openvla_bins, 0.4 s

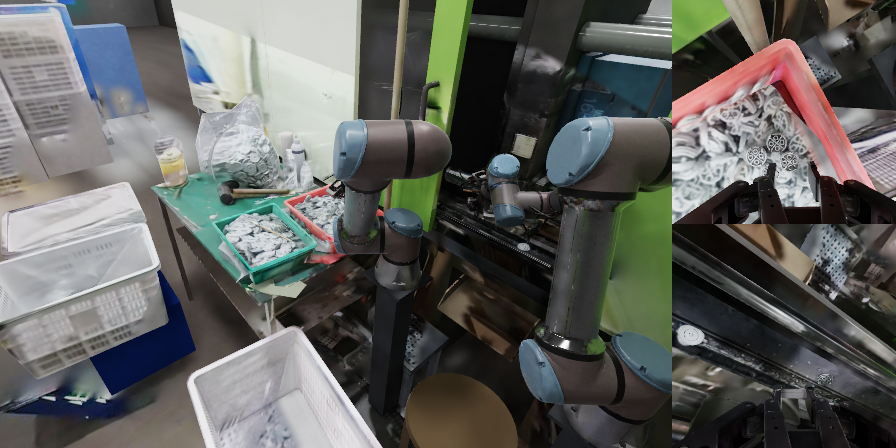R 516 -34 1295, 16 41 90, -96 -17 24, 29. L 46 -24 1348, -7 83 55, 13 55 -82, 38. Camera 823, 0 -83 -56

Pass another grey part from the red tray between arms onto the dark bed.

128 128 128 128 128 128 51 128 128 128 129 128 128 110
